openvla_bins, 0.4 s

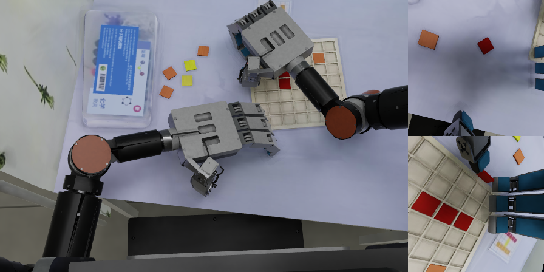R 97 -173 978, 0 25 97, 1 97 -25, 12, tips -100 -69 133, -90 -97 126, -59 -104 114, -34 -119 109. L 31 68 891, -15 40 90, 66 -64 39, 142, tips -105 37 147, -155 202 129, -125 219 128, -94 234 127. Camera 907, 0 -28 -96

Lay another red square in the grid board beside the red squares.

128 127 124 128 128 128 19 128 128 128 128 128 128 128 128 128 128 128 128 128 128 128 128 128 128 249 128 128 128 128 128 128 128 128 128 128 128 128
